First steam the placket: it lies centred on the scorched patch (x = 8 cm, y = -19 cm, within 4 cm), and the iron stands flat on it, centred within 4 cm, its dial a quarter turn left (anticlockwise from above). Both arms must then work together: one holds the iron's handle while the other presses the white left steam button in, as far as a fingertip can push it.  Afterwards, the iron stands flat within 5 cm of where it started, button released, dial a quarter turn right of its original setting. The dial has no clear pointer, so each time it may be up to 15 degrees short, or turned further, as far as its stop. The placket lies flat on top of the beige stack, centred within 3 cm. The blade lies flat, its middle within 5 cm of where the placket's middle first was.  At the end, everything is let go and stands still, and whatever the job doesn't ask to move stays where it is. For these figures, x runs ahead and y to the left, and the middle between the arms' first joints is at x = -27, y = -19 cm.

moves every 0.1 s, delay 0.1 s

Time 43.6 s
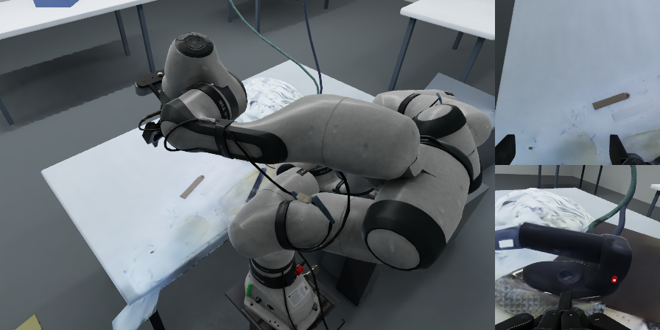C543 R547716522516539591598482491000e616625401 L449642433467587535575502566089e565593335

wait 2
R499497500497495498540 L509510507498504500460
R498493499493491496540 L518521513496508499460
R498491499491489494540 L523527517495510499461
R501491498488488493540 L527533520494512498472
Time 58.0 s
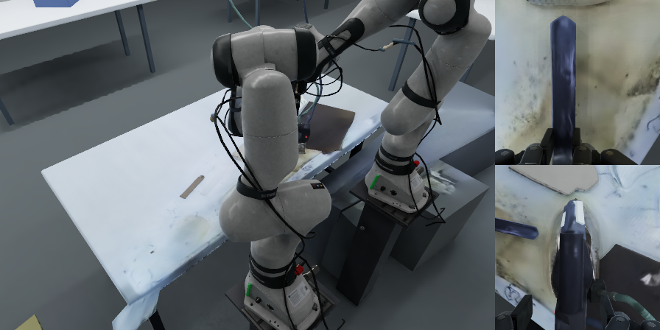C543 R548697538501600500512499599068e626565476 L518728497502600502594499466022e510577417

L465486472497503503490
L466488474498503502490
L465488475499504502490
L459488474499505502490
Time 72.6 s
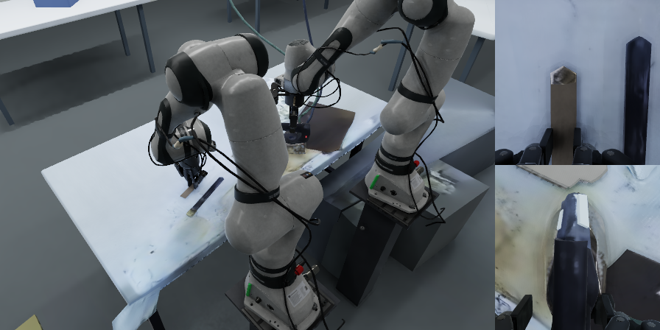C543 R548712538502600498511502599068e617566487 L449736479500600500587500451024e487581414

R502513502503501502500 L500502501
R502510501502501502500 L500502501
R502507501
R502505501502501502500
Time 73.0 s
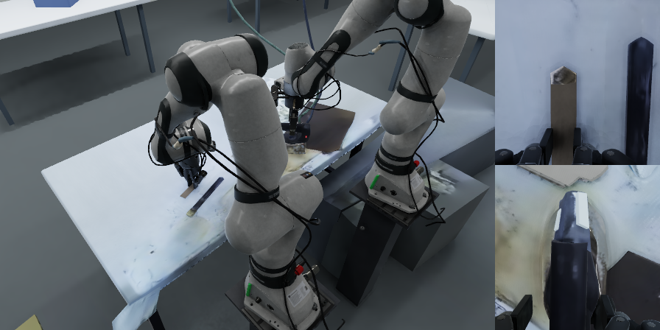C543 R548714538502600498511501599068e616567488 L449736479500600500587500451024e487582414

R502503502503501502500
R501503502503501502500
R502502501
R502502500
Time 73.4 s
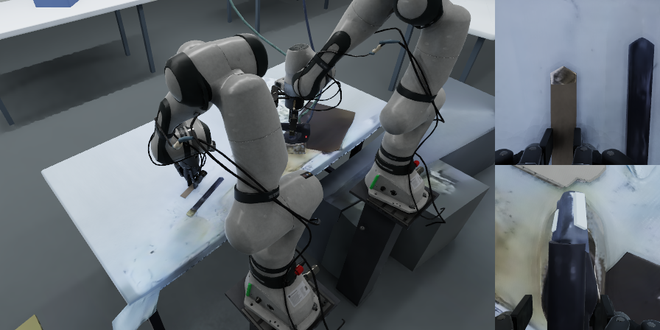C543 R548715539501600500511500599068e615567489 L449736479500600500587500451024e487582414

hold
hold
hold
hold
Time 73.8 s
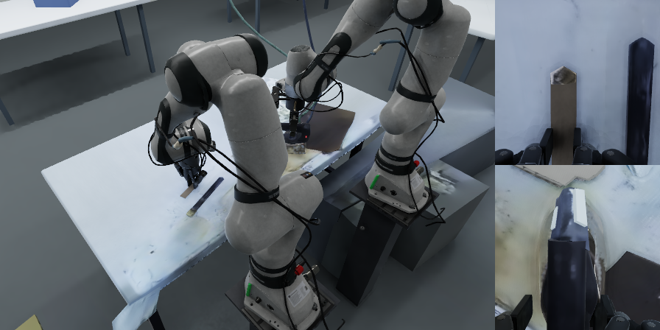C543 R548715538501600501512499599068e615567489 L449736479500600500587500451024e487582414

hold
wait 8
R501499499499500499460 L500487500
R501500499499500499460 L500473500
R501500499499500499460 L512464501500502500490
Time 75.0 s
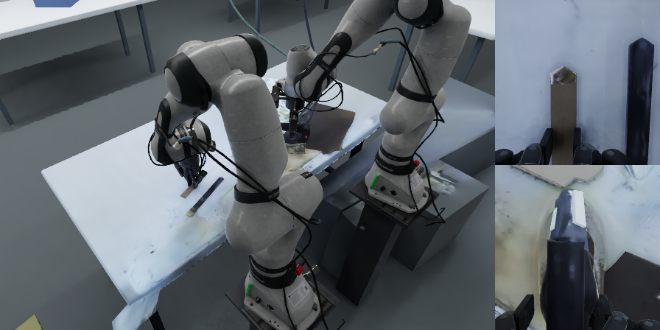C543 R548715539500600501512499599056e616567488 L449736480500600501587500451024e487581413

R501500499499500499460 L524457501499505500490
R501500499499500499460 L524461498499505500490
R501500499499500499463 L534469496499507500490
R501500499499500499467 L541478494499508500490
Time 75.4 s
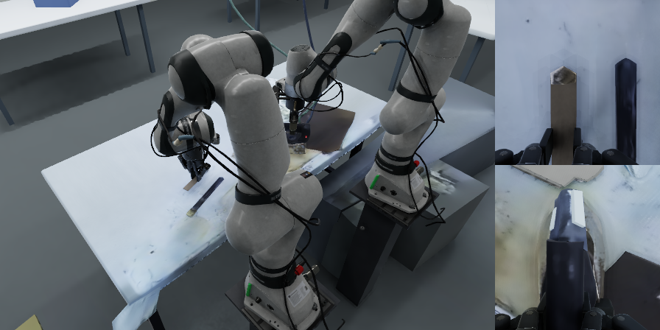C543 R548715539501600501512499599033e616567488 L453729484500600501585501447024e490579412

R501500499499500499467 L549484494499510499490
R501500499499500499467 L539487493499508500490
L539486494499508500490
L539486495499509501490
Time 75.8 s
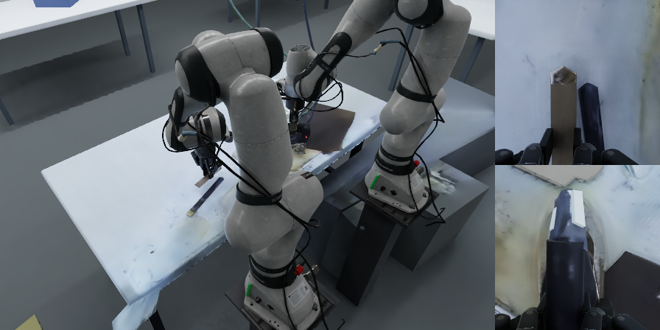C543 R548715539501600501512499599033e616567488 L465728485501600500580500440024e494577411

L544486497500510501490
L534486495500508501490
L535486496500508502490
L536486496500508502490
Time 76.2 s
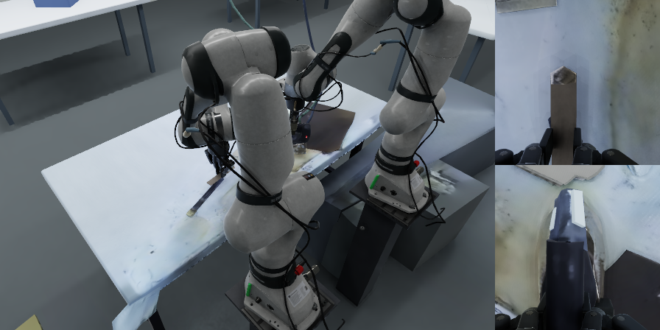C543 R549715538501600500512500599033e616567488 L477728487502600500574498433024e497576411

L542487498501510502490
L532487496501507502490
L533487497501508503490
L534487497501509503490
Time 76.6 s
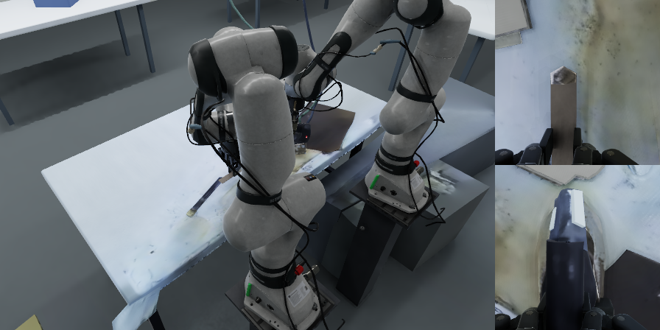C543 R549715538502600500512500599033e616567488 L489728489503600499568498427024e501576412

L540487499501510503490
L530488498501507502490
L531488498501507502490
L532488498501508503490
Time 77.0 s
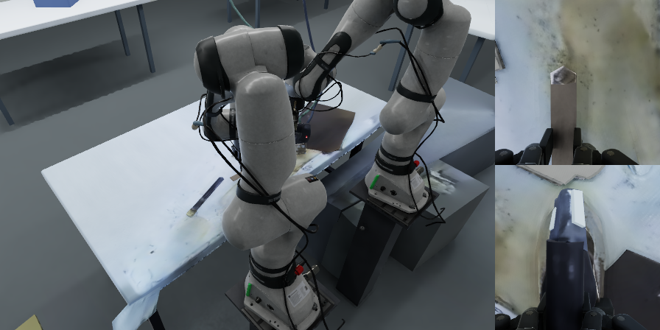C543 R549715538502600500512500599033e616567488 L500728491503600499561498421024e504575413

L538489499501510503490
L529489498501508503490
L527495498501507502490
L521501498501506502490
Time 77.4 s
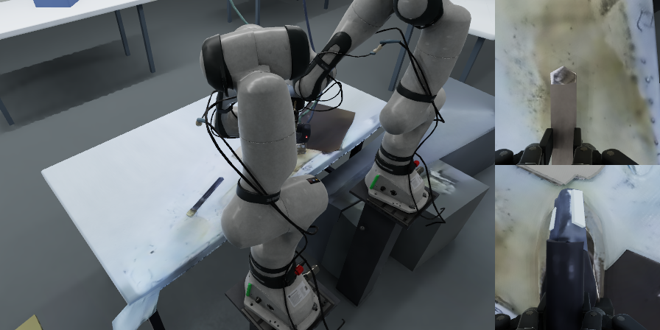C543 R549715538502600500512500599033e616567488 L511727492502600499554498416024e506575414

L519505498501505502490
L515505498501504502490
L509508499
L502510500
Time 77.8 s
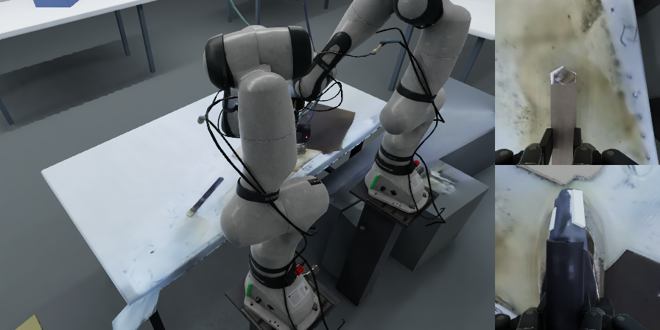C543 R549715538502600500512500599033e616567488 L518730492501600499549499413024e507576416

L498510500
L496510501
L497508502
L497505503
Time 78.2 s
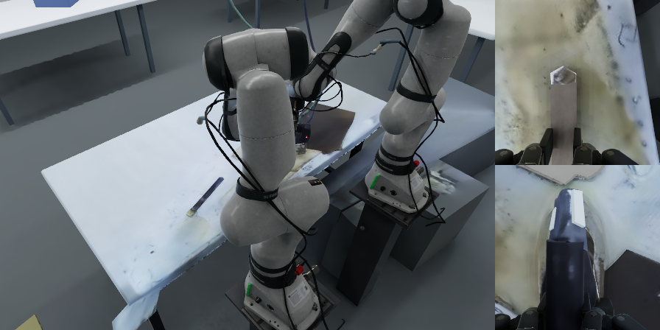C543 R549715538502600500512500599033e616567488 L518733491501600499549499413024e507578418

L497504503
L497504503
L497503503
L497501503
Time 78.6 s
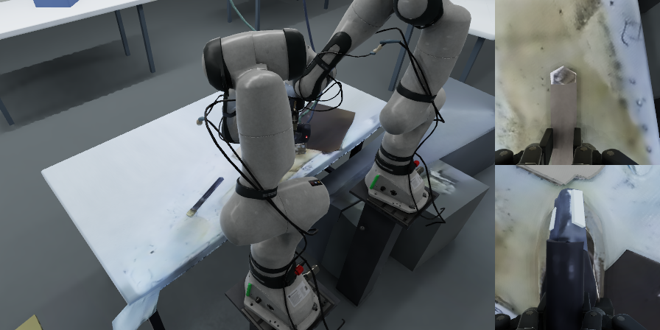C543 R549715538502600500512500599033e616567488 L518736491501600499549499413024e506579420

L500500500500500500490
hold
hold
hold
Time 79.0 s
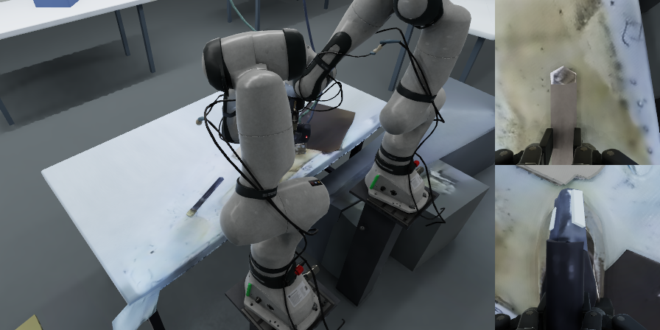C543 R549715538502600500512500599033e616567488 L518736492501600499549499413024e506580421

L500499500500500500521
L500499500500500500521
L500498500500500500521
L500497500500500500513
